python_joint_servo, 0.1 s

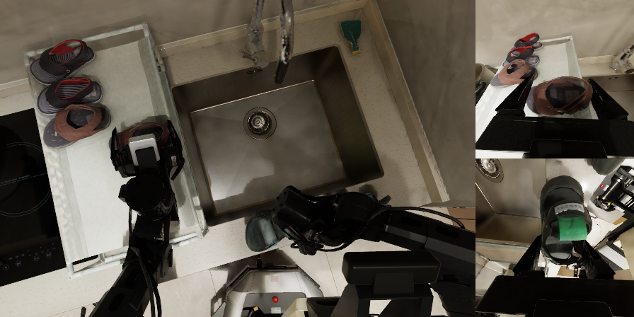R joints 66 125 -122 64 -21 132, 248 49 317, -1 18 -98, -95 -30 -5, 64. L joints -8 73 -40 -46 23 8, 441 356 449, 92 27 -29, 23 -96 -17, 94. Camera 295 194 1054, 14 -3 -99, -2 -100 3
right.servo_j([1.156, 2.176, -2.137, 1.126, -0.373, 2.303])
right.gripper.move(0.064)
left.servo_j([-0.140, 1.277, -0.700, -0.806, 0.407, 0.132])
left.gripper.move(0.094)

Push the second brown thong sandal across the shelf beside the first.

right.servo_j([1.176, 2.178, -2.076, 1.091, -0.388, 2.366])
right.gripper.move(0.024)
left.servo_j([-0.059, 1.263, -0.676, -0.811, 0.346, 0.106])
